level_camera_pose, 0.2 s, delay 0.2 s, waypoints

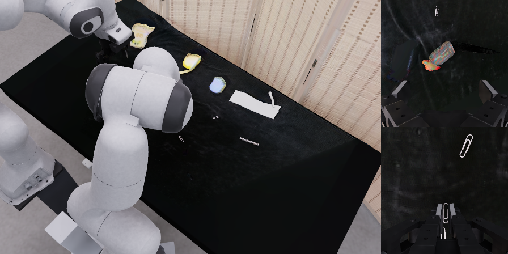R -87 1098 731, -1 100 -1, -61 -1 -80, 7. L -277 894 853, 0 100 0, -60 0 -80, 85. Camera 1130, 0 84 54, 100 0 0
R478774433499600499439499420007 L431724463500600500440500420085

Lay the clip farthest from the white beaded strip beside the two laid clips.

R478776434500600499440500420000 L431724462500600500440500420085
